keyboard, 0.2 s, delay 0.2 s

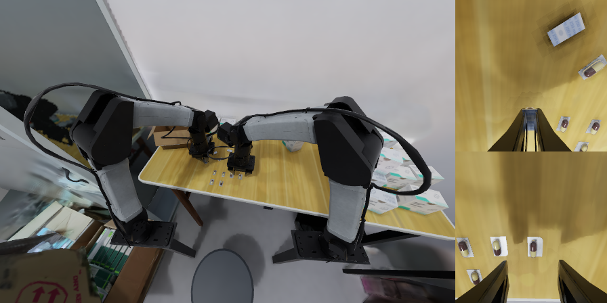R 34 515 322, -3 100 -1, 98 2 -19, 47. L -121 516 395, 3 100 0, 100 -3 -4, 11. Camera 553, -3 76 65, 100 4 0

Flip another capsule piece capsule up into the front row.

R> d4 r5 w5 i6 q3 j9 L> d9 r9 s6 i3 q4 l12 x7
